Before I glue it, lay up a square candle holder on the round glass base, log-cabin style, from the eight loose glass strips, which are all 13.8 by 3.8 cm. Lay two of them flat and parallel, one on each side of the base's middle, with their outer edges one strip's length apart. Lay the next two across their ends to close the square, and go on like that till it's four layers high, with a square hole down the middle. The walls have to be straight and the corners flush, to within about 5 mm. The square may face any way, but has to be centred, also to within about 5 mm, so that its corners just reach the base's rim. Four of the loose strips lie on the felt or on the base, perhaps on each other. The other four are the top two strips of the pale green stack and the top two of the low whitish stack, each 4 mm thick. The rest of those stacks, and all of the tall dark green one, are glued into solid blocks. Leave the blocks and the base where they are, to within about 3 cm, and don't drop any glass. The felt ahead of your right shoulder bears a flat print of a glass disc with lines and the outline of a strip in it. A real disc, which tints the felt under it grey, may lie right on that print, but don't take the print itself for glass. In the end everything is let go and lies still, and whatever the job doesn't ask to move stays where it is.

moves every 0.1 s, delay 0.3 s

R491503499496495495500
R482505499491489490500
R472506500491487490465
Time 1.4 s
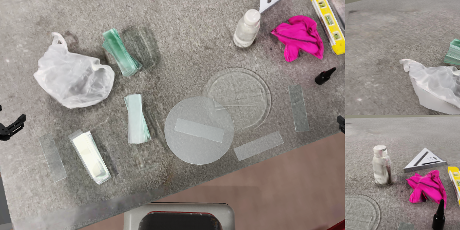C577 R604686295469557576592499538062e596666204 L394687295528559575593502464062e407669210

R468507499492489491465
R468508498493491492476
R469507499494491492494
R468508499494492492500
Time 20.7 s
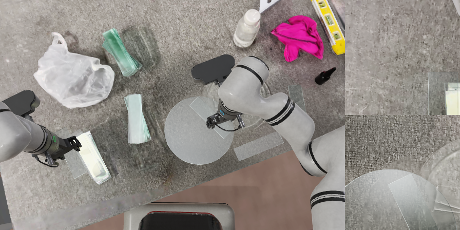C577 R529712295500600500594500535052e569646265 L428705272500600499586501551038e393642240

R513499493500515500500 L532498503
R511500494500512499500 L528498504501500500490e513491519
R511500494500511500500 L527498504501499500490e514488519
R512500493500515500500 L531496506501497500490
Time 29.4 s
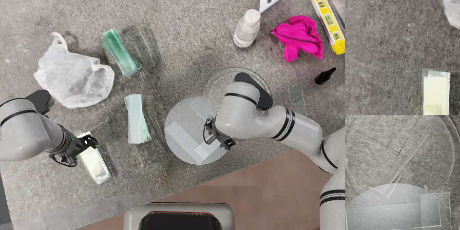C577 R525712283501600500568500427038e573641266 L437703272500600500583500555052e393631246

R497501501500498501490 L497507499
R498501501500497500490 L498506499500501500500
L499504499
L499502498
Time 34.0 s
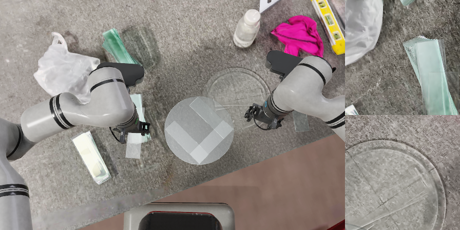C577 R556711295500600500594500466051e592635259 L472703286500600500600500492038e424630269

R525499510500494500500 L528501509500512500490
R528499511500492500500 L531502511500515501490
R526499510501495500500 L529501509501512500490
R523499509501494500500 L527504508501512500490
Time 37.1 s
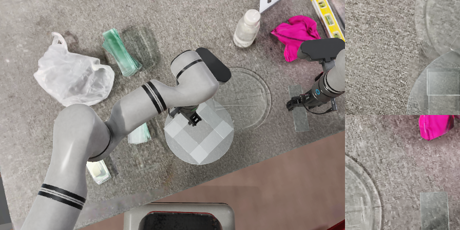C577 R585717307500600501600500509051e598632256 L504714299499600500571501429038e462629269

R500504500 L501505500
R500504499 L501505499
R501502499 L499503500
hold
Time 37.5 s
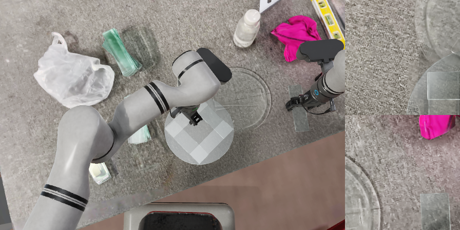C577 R585718307500600501600500509051e597633256 L505716299499600500571501429038e463629269

hold
hold
R500500500500500500477 L500501500500500500514
R500500500500500500477 L500501500500500500511
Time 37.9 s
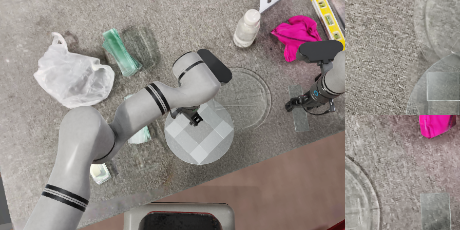C577 R585719307500600501600500509051e597633256 L505717299499600500571501429038e464630268

R500500500500500500485 L500500500500500500508
R500500500500500500491
R500500500500500500491
R500500500500500500491
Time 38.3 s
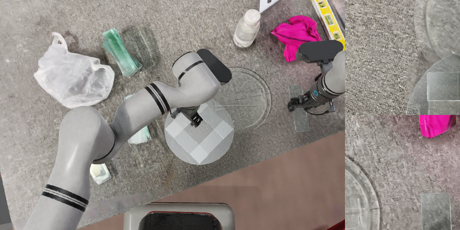C577 R585719307500600501600500509038e597633256 L505717299499600500571501429047e463630268

R499494500 L500493500
R499488500 L499487500
R490485500500496500490 L492478497500492499500
R482486499500492500490 L485474493500484499500
R474489498500491501490 L473479492500483500505
R472492497500493500490 L468485490500485500505
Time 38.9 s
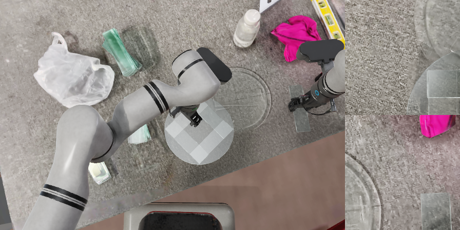C577 R585717307500600500599500511038e597632256 L504713299499600500572501431047e461629269

R477495497500494500490 L472490491500488500500
R475497496500493500490 L472493491500488500500
R473497495500493500490 L470494488500486500500
R474497497500494500490 L472495490500488500500
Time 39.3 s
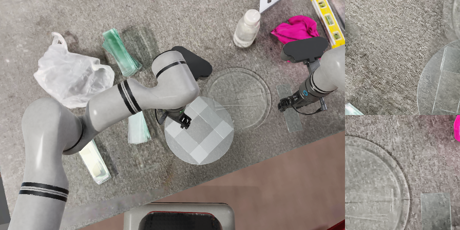C577 R575713306500600500598500521038e596631258 L495706295499600500586501448051e449628272

R476498497500494500490 L472496491500488500500
R472498496500493500490 L469496488500486500500
R475498497500493500490 L472497490500488500500
R475497497500493500490 L472496490500488500500e474509492
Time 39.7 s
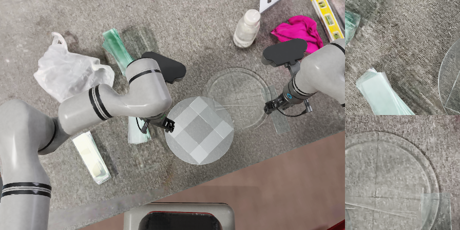C577 R566712304500600500595500530038e593631260 L484704290499600500593501464052e437629271

R473497496500493500490 L469496488500486500500e471509489
R474497496500494500490 L471498489500488500500
R475497496500494500490e485506507 L472497489500488500500
R472497496500492500490e482506507 L469496488500486500500
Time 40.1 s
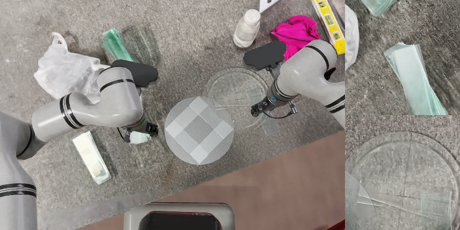C577 R557711303500600500593500538038e589632262 L475703286500600500598500479052e427631269

R474498497500493501490 L471497489499488500500
R474497497500493500490 L471497489500488500500
R473497496500493500490 L469497487500486500500
R474497496500494500490 L471498489500488501500e473491484
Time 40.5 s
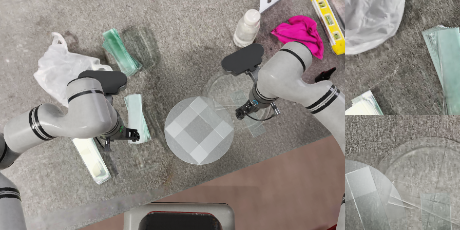C577 R545710301500600500588500547038e583633265 L461701280500600500600500500052e415633264

R477499496500494500490 L472500489500488501500e473491482
R478499496500493500490 L472501490500487500500
R480499497500494500490 L473502490500488500500
R484500498500494500490 L480505492500488500500
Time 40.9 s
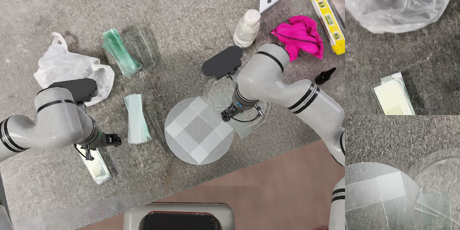C577 R535709299500600500583500555038e576633268 L450701276500600500598500518052e404632257

R486501498500494500490 L486507494500489500500
R488502499500495500490 L489507496500490500500
R491501499500496500490 L491506497500492500500
R495501500 L494503498501495500500
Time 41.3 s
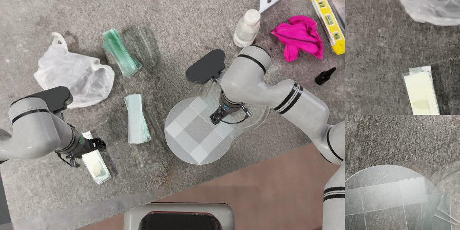C577 R528709298500600500578500562038e571633269 L441702272500600499594501534052e397632250

R496502500500497500490 L497503499501495500500
R496503500500497500490 L499505500500494500500
R496503500500497500490 L499506500500494500500
R497503500501497500490 L499505500500494500500
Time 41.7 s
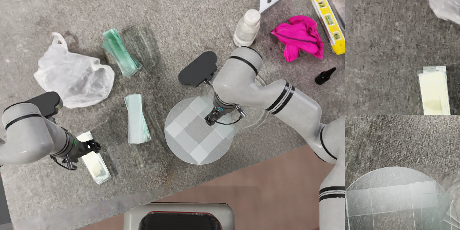C577 R526710298500600500575500566038e569633270 L438704270500600499590501544052e394633246

R497503500501497500490 L499505499500494500500
R497504499500497500490 L500506499500494499500
R498503499 L500504499500497499500
hold
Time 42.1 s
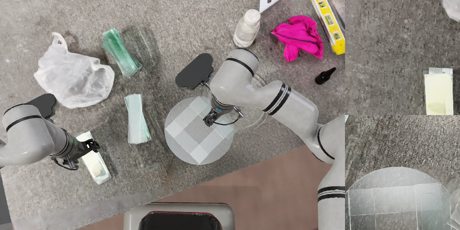C577 R524711298500600500572500569038e568634270 L437706270499600500586501551052e394635245

hold
hold
hold
R498502503 L500503501
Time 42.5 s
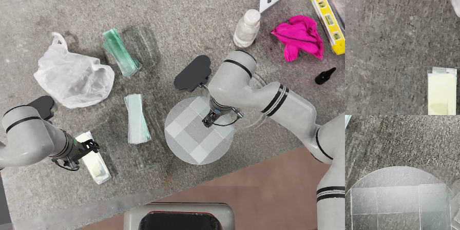C577 R524712297500600500571500571038e568634270 L437708270500600499584500554052e393636244

R496504504 L501507501
R496503503 L501506500
R497503501 L501504500
R498504502 L500505500
R498504502 L500505500
R498504501 L500504500
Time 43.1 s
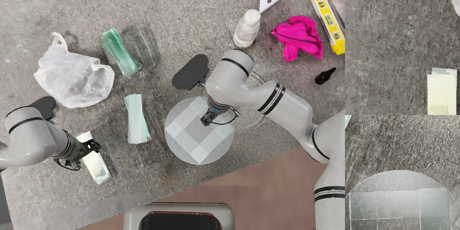C577 R523713299500600500571500571038e566634270 L437709270500600500584500554052e394637244

R499505500 L500504500
R500506500 L500504499
R501504500 L500503500
R500501499
